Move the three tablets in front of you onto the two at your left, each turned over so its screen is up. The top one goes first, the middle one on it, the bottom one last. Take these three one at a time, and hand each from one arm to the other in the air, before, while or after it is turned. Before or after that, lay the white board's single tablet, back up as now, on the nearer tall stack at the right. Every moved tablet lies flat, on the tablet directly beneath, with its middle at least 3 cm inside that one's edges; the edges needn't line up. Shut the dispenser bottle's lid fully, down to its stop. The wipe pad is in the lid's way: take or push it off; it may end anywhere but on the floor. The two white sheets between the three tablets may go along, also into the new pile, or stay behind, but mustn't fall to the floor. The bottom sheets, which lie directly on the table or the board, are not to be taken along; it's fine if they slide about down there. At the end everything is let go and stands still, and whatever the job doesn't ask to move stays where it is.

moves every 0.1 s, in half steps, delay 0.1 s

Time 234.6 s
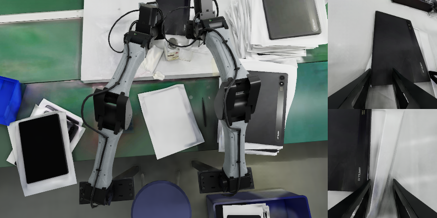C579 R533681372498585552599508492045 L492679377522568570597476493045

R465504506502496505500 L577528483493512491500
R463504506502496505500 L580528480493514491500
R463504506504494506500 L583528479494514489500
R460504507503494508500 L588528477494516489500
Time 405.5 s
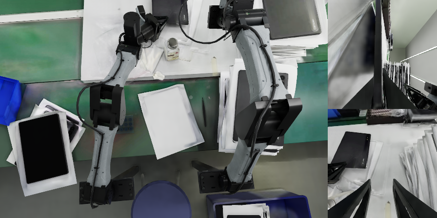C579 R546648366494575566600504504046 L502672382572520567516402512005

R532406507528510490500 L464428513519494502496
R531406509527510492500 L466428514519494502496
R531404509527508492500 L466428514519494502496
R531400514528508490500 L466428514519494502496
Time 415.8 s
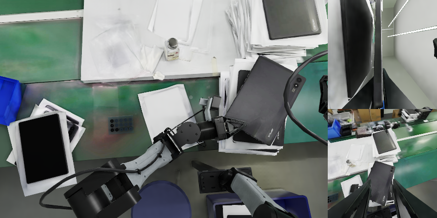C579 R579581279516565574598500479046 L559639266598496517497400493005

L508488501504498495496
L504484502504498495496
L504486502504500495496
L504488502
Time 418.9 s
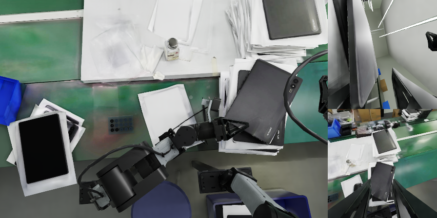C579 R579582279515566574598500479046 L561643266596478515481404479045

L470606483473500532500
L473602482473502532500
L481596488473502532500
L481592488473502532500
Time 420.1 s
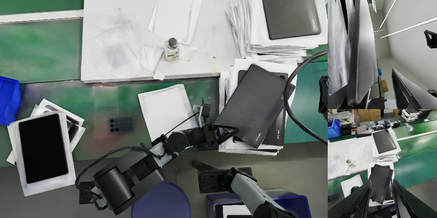C579 R579582279515566574598500479046 L555647263596480517483404479045

L489578491475502526500
L489580491475502526500
L489580491475502526500
L489580491475502526500
L489578491475502526500
L489578491475502526500
L492576492475502526500
L496570494477504523500
L496564494478504521500
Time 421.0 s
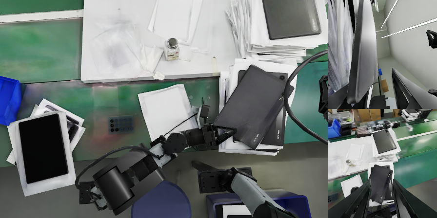C579 R579582279515566574598500479046 L554649263597482518485403480046

L496564494478502521500
L495564496478502521500
L495564496478502521500
L495564496478502521500
L495564496478502521500
L495564496478502521500
L497560497480502522500
L501554498483502519500
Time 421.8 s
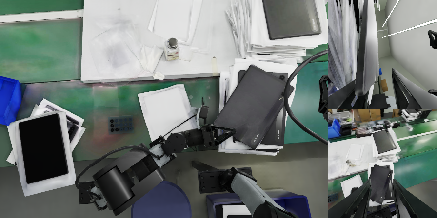C579 R579582279515566574598500479046 L553650262597484518487402483046

L502548501486502518500
L504544502486502518500
L504544502488502519500
L504544502488500517500
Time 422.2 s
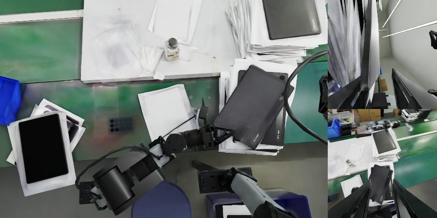C579 R579582279515566574598500479046 L553651262597484517487402485046

L504544502488500517500
L504542502488500517500
L503542503488500517500
L495546491488500517500
L486548481488500517500
L477548473489500515500
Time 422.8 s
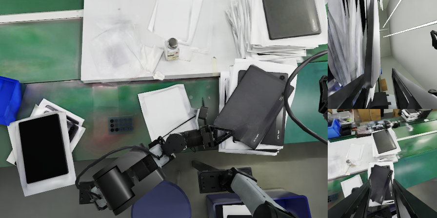C579 R579582279515566574598500479046 L553653261598486517489402486046

L475534467493500512500
L464512472495500507500
L453492478
L441476485
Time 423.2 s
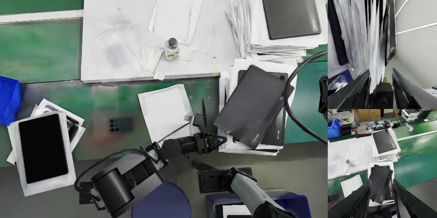C579 R579582279515566574598500479046 L548659255599494516496401491046

L436472487
L426468501
L423468508
L423464517
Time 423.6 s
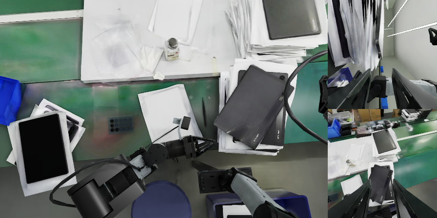C579 R579582279515566574598500479046 L535653254598493518495401490046

L426462520
L447480516497504503500
L452498516492506509500
L455518518484508517500
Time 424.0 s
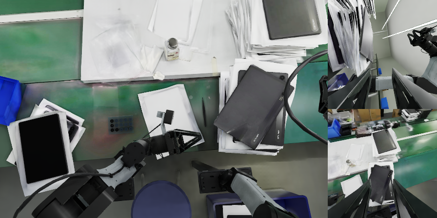C579 R579582279515566574598500479046 L524641258597483519487403482046

L454522521481506518500
L471528511480506515500
L480536506478508516500
L481540509475506518500
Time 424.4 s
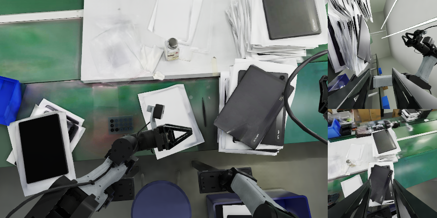C579 R579582279515566574598500479046 L518637260597484517487403480046

L476532516478504516500
L479528513479502513500
L486530513479502513500
L488530512479502513500
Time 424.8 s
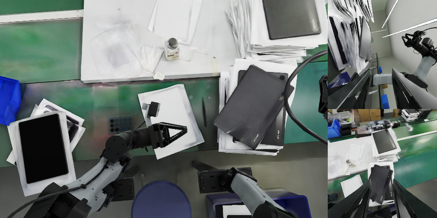C579 R579582279515566574598500479046 L514636262597485517489402481046

L487528514480502511500
L487524514480502511500
L489524515481502509500
L494522513481500509500
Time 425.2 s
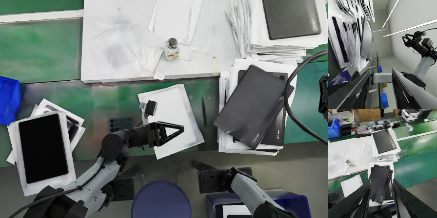C579 R579582279515566574598500479046 L512636263598487516490402483046

L499522513483500508500
L502522512483500508500
L502524512483500508500
L501524513483500508500
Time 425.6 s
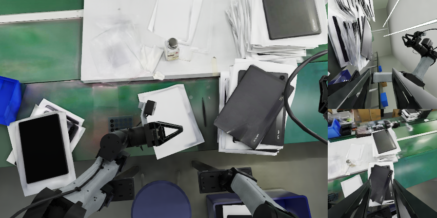C579 R579582279515566574598500479046 L511636262598487515490402483046

L501524513483498508500
L501522513483498508500
L501524513483498508500
L501524513483498508500
L501524513483498508500
L501524513483498508500
L501524513483498508500
L501524513483498508500
L501524513483498508500
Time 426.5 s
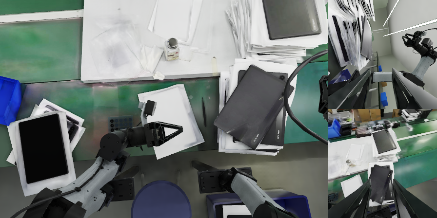C579 R579582279515566574598500479046 L511636262598487515490402484046

L501520513486498507500
L502516510489498506500
L501514507491500505500
L502512505492500503500
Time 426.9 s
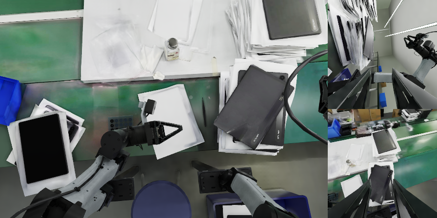C579 R579582279515566574598500479046 L511638263598490516492401487046

L502510505492500503500
L502510505494500504500
L502510505494500504500
L501510503494500504500
L501510503494500504500
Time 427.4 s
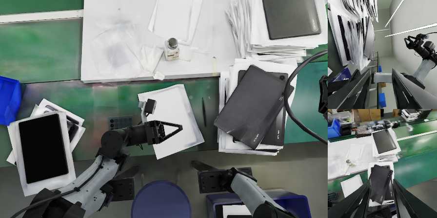C579 R579582279515566574598500479046 L511638264598490516492401488046

L501510503
L501510503
L501510503
L480508522486488507505
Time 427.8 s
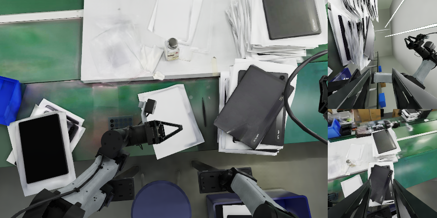C579 R579582279515566574598500479046 L511638264598491516492401488046

L457508538476478511505
L438506552468468514500
L436512557462466516500
L438528558454466520500
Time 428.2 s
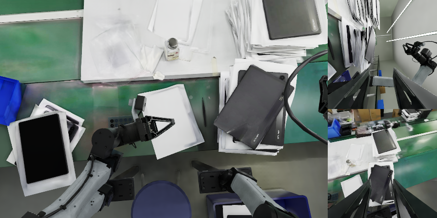C579 R579582279515566574598500479046 L504635269596494528496400493050

L437538560450464520500
L436542557450464520500
L434540556450464520500
L433538554452464521500
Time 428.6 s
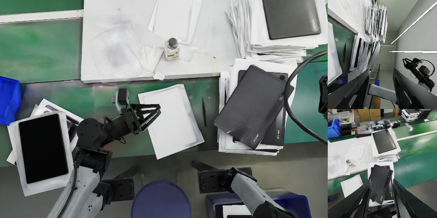C579 R579582279515566574598500479046 L493634278589506545501401510050

L432536551452464521500
L429536548454464520500
L428536545454464520500
L428538545453464519500
